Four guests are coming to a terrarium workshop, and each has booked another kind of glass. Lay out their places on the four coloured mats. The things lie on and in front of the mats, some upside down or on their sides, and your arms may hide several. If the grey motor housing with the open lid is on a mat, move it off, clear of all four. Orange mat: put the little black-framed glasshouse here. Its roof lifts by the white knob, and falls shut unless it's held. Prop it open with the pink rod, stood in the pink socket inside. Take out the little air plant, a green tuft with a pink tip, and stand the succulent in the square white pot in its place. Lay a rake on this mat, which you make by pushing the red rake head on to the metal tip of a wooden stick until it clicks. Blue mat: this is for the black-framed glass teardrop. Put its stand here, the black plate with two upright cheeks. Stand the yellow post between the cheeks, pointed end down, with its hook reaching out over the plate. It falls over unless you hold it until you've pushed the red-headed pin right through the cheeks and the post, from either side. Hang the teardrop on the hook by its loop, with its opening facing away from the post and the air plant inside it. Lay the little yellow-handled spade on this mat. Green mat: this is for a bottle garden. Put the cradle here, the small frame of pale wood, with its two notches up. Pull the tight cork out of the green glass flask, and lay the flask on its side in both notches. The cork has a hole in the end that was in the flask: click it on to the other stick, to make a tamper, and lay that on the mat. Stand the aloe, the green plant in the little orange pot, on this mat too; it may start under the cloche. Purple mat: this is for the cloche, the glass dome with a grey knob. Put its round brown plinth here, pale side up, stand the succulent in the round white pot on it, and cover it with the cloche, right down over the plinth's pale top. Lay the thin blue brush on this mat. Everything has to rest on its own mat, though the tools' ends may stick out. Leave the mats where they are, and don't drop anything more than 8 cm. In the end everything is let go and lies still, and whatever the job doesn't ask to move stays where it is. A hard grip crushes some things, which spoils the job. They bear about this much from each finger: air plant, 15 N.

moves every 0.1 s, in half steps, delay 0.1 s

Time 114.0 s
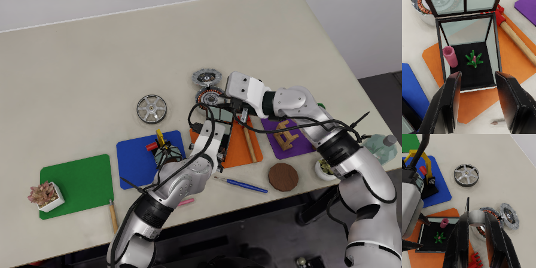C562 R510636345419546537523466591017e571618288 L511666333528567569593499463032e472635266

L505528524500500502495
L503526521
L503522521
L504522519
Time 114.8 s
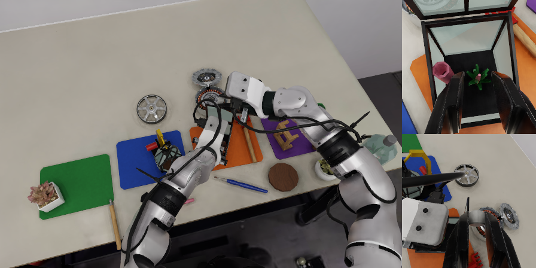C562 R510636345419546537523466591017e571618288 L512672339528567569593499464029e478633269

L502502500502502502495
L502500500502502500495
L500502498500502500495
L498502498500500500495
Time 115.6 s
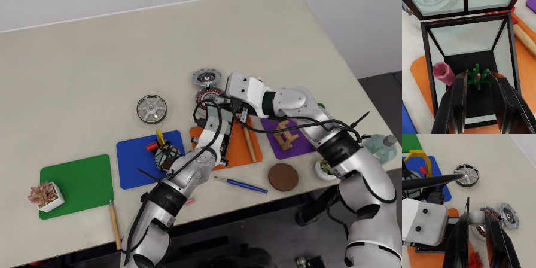C562 R510636345419546537523466591017e571618288 L512672339528566569593499463022e477633269

L497486495
L498478491
L500474490
L499472485
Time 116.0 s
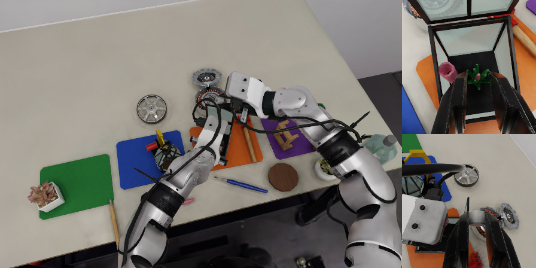C562 R510636345419546537523466591017e571618288 L511669337527566570593501463022e475633268

L498470481
L497468479
L497468477
L493472470
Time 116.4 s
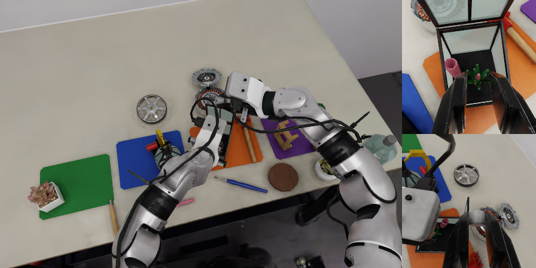C562 R510636345419546537523466591017e571618288 L510665335527567570593501463022e473634267

L490478465
L492480465
L497484479
L498488481
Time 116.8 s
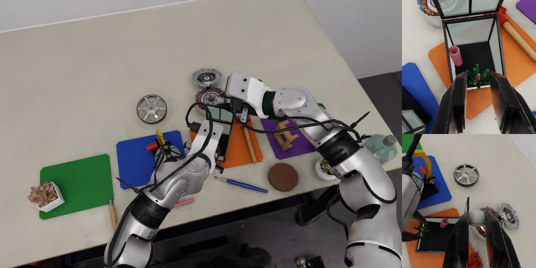C562 R510636345419546537523466591017e571618288 L508662329527567569593501463022e470635264

L496492483
L496492483
L495490485
L495490485
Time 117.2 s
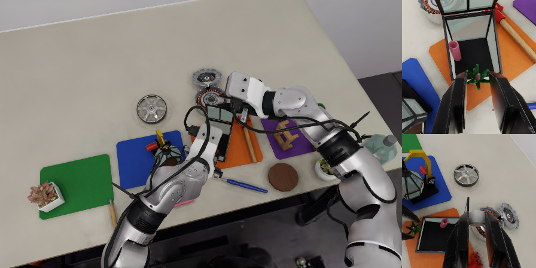C562 R510636345419546537523466591017e571618288 L508661327527566570593501463022e468637263

L493492484
L495494485
L498496491
L501496496
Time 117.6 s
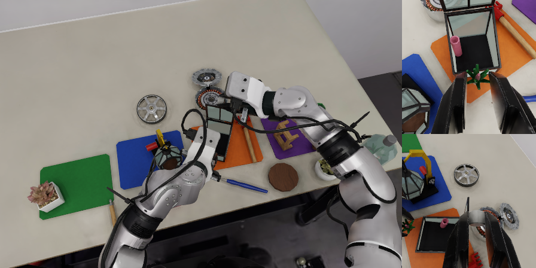C562 R510636345419546537523466591017e571618288 L507660324527566570593500463022e467637262

hold
hold
hold
L493496484507488497500
L485496468515476499500
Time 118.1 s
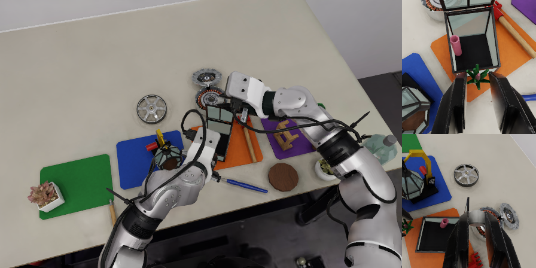C562 R510636345419546537523466591017e571618288 L506660324526566570594501465022e467639259

L480492461523470499500
L479482465527468498500
L476482472529468498500
L475484474529466498500
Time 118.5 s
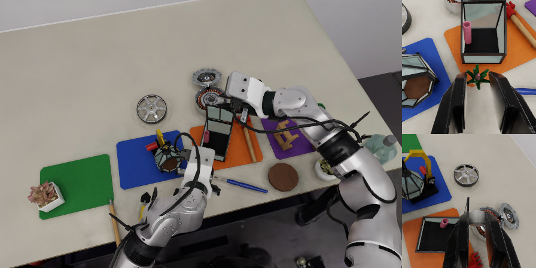C562 R510636345419546537523466591017e571618288 L502660316512557581599502484022e468646250

L476486478529466500500
L473486482527466500500
L471490485525466498500
L466494486525466498500
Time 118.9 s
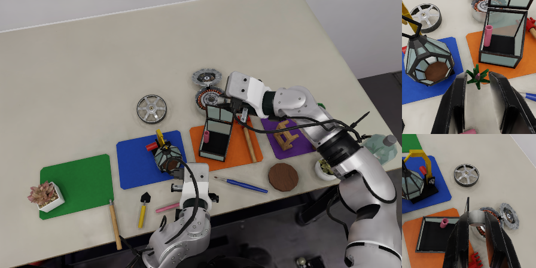C562 R510636345419546537523466591017e571618288 L497659313494545589600503505022e470651241

L465496492525468500500
L466496494522472501500
L472502498516478500500
L478504497512484501500
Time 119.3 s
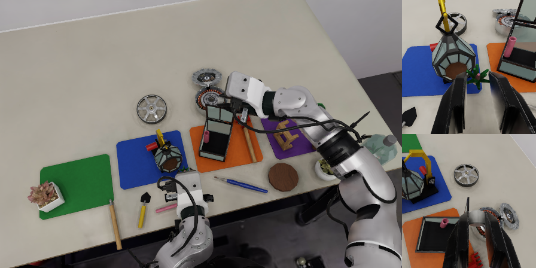C562 R510636345419546537523466591017e571618288 L490659312477532592597500524022e471652235

L484506498510490500500
L486506499508492502500
L488506499506492501500
L486506499506492501500
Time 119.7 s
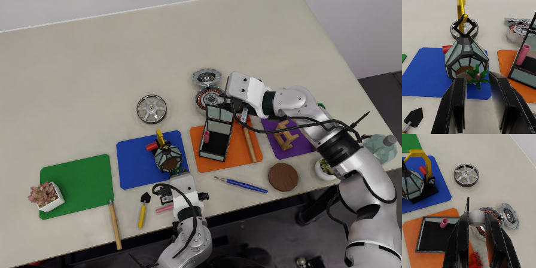C562 R510636345419546537523466591017e571618288 L487659312472528592595499530022e472653234

L486508497506492501500
L493506496504494501500
L498506498
L503504497
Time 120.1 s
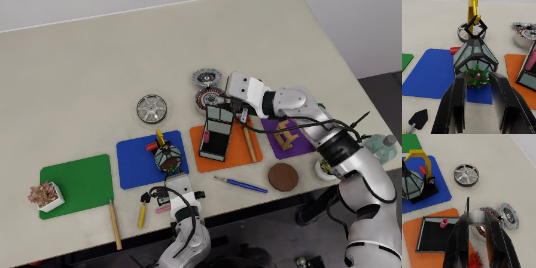C562 R510636345419546537523466591017e571618288 L485659313468526591594498533022e472653233

L503506497
L503504495
L503504495
L505504497
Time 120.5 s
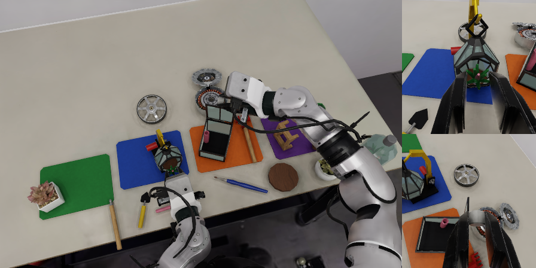C562 R510636345419546537523466591017e571618288 L485660312468526591594498534022e472653233

L504500499
hold
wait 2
L500504510498496502500
L497504520497492503500
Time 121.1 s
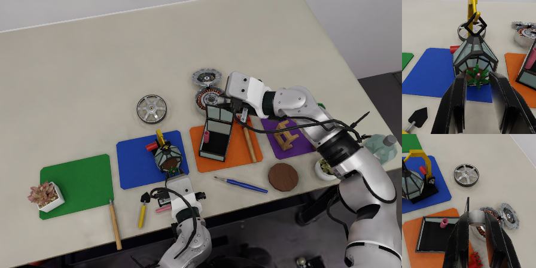C562 R510636345419546537523466591017e571618288 L486660312468526591594498533022e473653234

L492506525497492503500
L487508520497494503500
L486510515
L491508514
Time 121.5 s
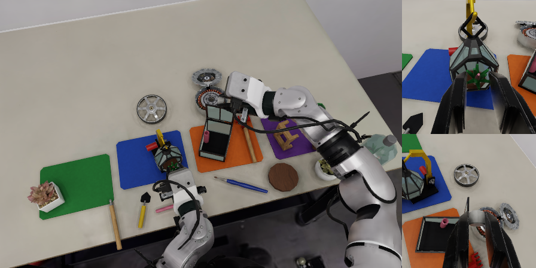C562 R510636345419546537523466591017e571618288 L484661316465527590593501536022e474653236

L493508511
L496508509
L496508507
L496506507
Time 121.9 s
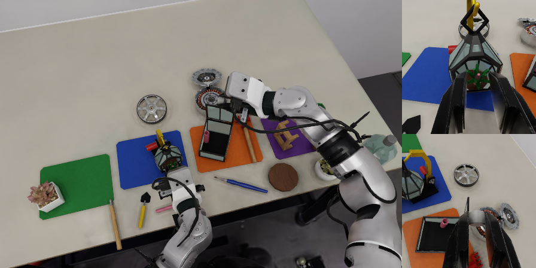C562 R510636345419546537523466591017e571618288 L484664317465527590593500536022e474653237

L496506507
L498506508
L496506507
L496506507
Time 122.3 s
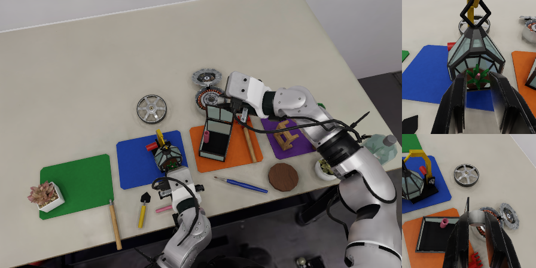C562 R510636345419546537523466591017e571618288 L484665318465527589593500537022e475653237

L496504509
L495502513
L494500515
L493500515
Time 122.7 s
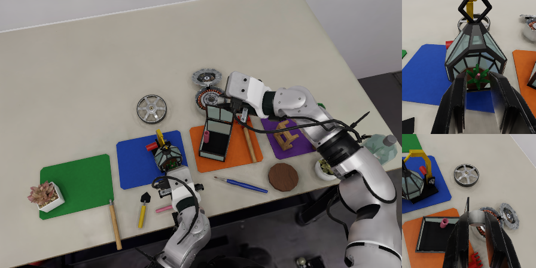C562 R510636345419546537523466591017e571618288 L483666319465527590593501536022e475653238

L496498509
L497498505
L499496504502500498514
L497496503502500500505
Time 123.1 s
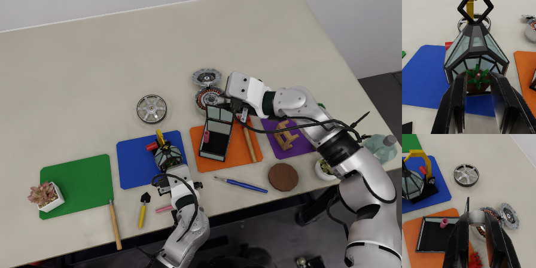C562 R510636345419546537523466591017e571618288 L483667320465527590593500536029e475653238

L497496503
L497498503
hold
hold
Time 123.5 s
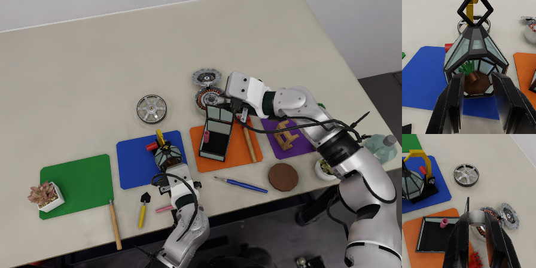C562 R510636345419546537523466591017e571618288 L483666320465527590593500537028e475653239

hold
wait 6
L504498493
L506496485
L509492477
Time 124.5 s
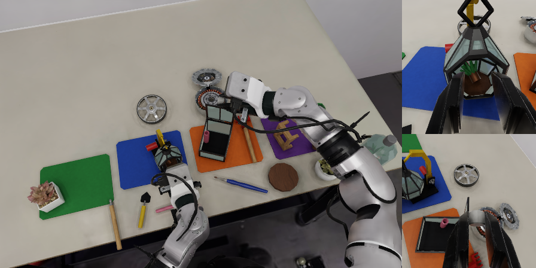C562 R510636345419546537523466591017e571618288 L483666320465526590593500537028e475653238

L512494476
L512492476
L512492476
L503484470
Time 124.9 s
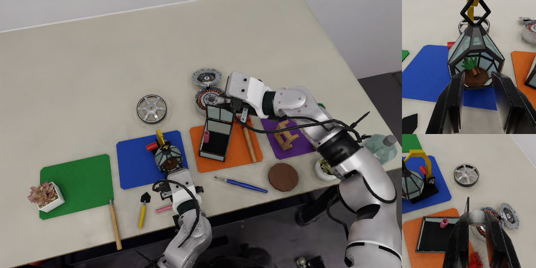C562 R510636345419546537523466591017e571618288 L484664315465526590593500537028e474653235

L494478464
L486472462
L484472461
L459482466497496497505
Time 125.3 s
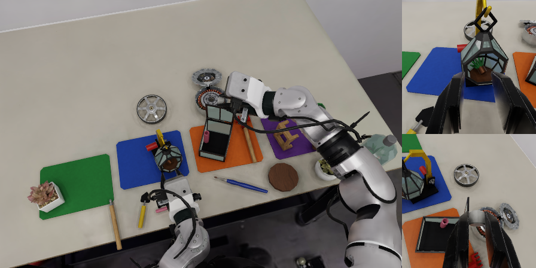C562 R510636345419546537523466591017e571618288 L482660310464525590593501536028e471653231

L437490469497494497505
L424498472497492495500
L421500476497492495506
L421498478499492494506
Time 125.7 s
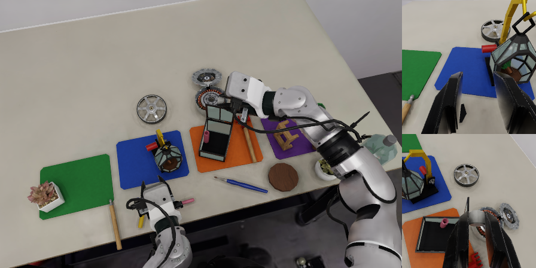C562 R510636345419546537523466591017e571618288 L469659305461527588591502540034e465650225

L419498479499492496500
L446498486499494496500
L445498487499492496506e491488477
L436502483499492496506e490486473
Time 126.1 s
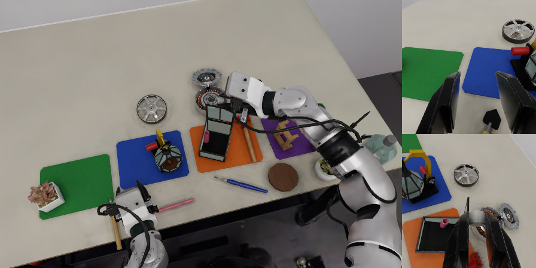C562 R510636345419546537523466591017e571618288 L459659303458528586590501544040e460646219

L415504476497490497500
L438502484498492498500
L438500484498492498506
L431502480498492498505
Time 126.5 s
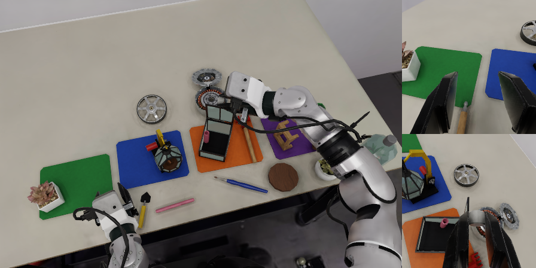C562 R510636345419546537523466591017e571618288 L448659300455529585588501547045e458644216

L414504474497490497500
L439502482498492498500
L436500483498492498506
L427502479498490498506
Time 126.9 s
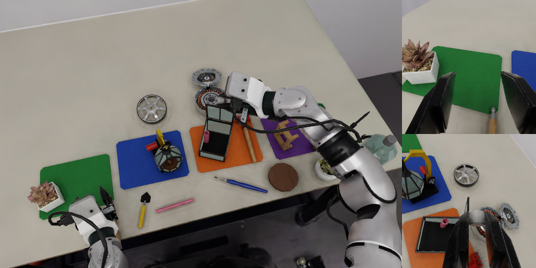C562 R510636345419546537523466591017e571618288 L437660298453530583587501549050e455641213

L413502476498488498500
L435500481498490498500
L442500483498492500506
L449500482498494500506
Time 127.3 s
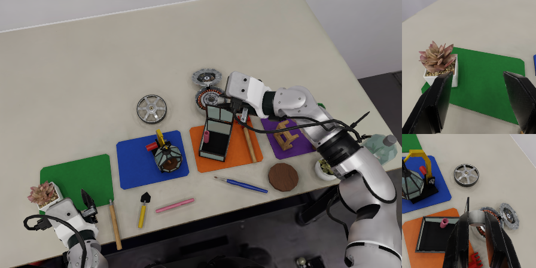C562 R510636345419546537523466591017e571618288 L427660295450532581585501553055e454638212

L449500482498492500500
L457498484498492500500
L462498485498494500500
L466498488
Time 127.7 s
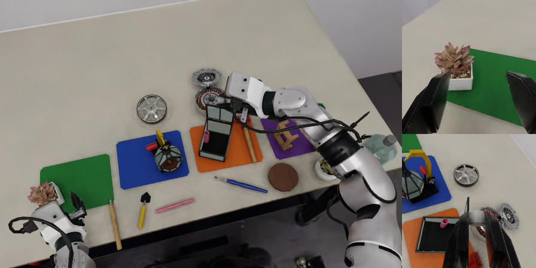C562 R510636345419546537523466591017e571618288 L420660294448533579584501555059e452637212

L470498489
L470498487500494500500
L472496489500494500500
L472496489500494500500
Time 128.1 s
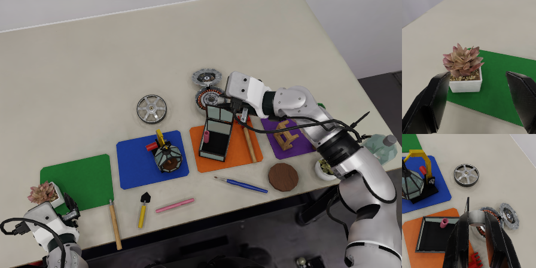C562 R510636345419546537523466591017e571618288 L418661293447533579583501555059e452637212

L477496491
L483496492
L487494493
L487494493
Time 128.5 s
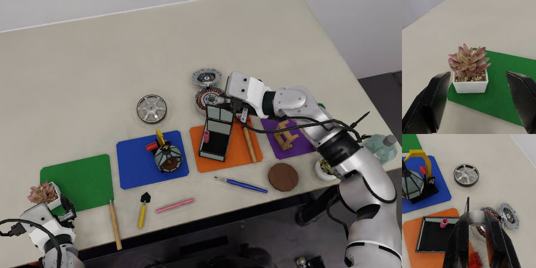C562 R510636345419546537523466591017e571618288 L416661292447533578583501556059e452636212

L489494493
L489496493
L491498494
L493500496
L497500497
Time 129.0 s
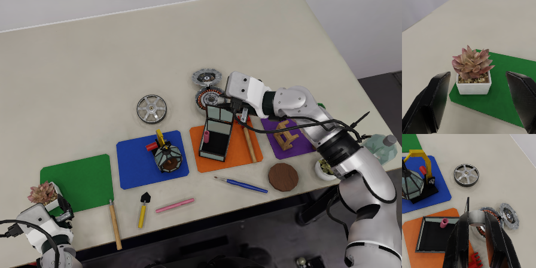C562 R510636345419546537523466591017e571618288 L415660292446533578582501557059e452636212

hold
hold
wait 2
L488508518500500498500
L475518535499500496500
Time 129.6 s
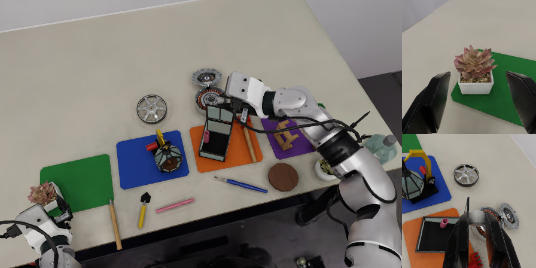C562 R510636345419546537523466591017e571618288 L414660292446532578582501557059e451636214

L468528540
L472536533495500497500
L478532524
L483524521
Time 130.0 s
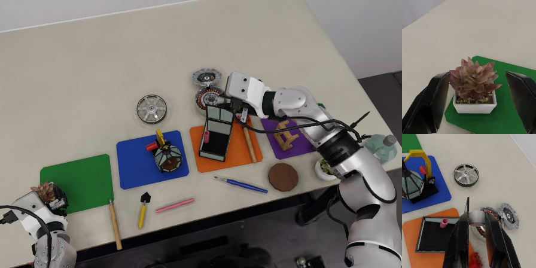C562 R510636345419546537523466591017e571618288 L409663300447534578582498557059e450638221

L491514512
L497510505
L502504502498502502493
L503502503500502502493
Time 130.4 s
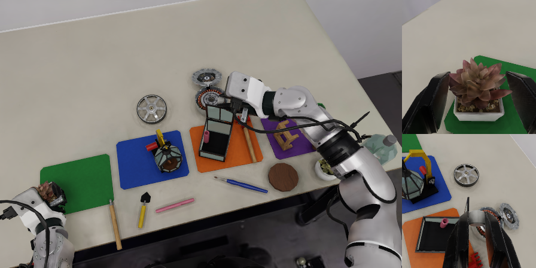C562 R510636345419546537523466591017e571618288 L408665301447534577582499557055e450638223

L503500505500502502486
L503500505500500502486
L502502502500500500486
L502502500500500500486
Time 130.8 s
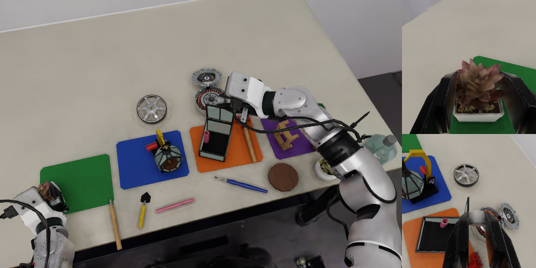C562 R510636345419546537523466591017e571618288 L408665301447534578582500557043e450639224

L502502500500500500493
L500502500500500500493
L500496500498500500493
L500488500
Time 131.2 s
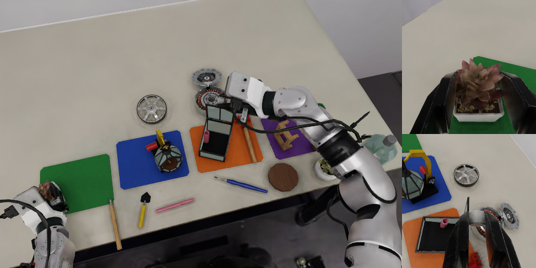C562 R510636345419546537523466591017e571618288 L408665301447534578582500557043e450638223

L500470500
L500450500
L500456502
L502472502
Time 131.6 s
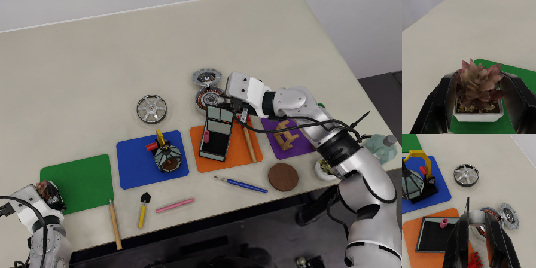C562 R510636345419546537523466591017e571618288 L408660301447535577583501556043e449637223

L500490500
L498490500
L496490501
L498490502
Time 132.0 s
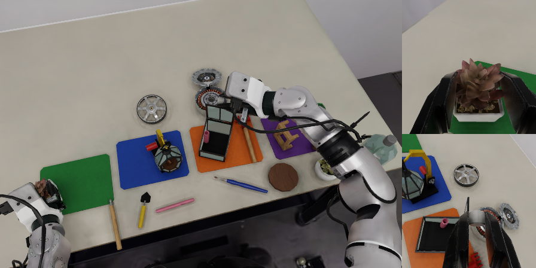C562 R510636345419546537523466591017e571618288 L408660301447535577582501557043e448636222

L498492502
L498492502
L498496500
hold
